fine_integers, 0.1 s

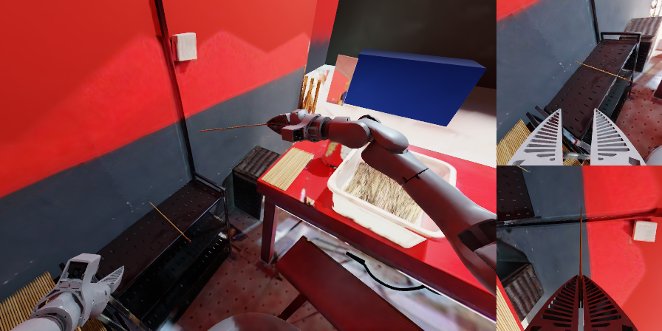R 750 -61 286, 75 58 -31, 26 17 95, 3. L 306 417 62, 69 25 -68, 4 -95 -31, 54. Base. Camera 55 26 642, 78 0 -63, 0 -100 0
75045,-6054,28564,9958,19702,14430,339,30632,41691,6212,-26256,1139,-10560,5359,0,0,0

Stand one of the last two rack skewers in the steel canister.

74954,-15094,33629,6580,20331,10336,0,30653,41664,6227,-26273,1146,-10553,5535,-1,0,0
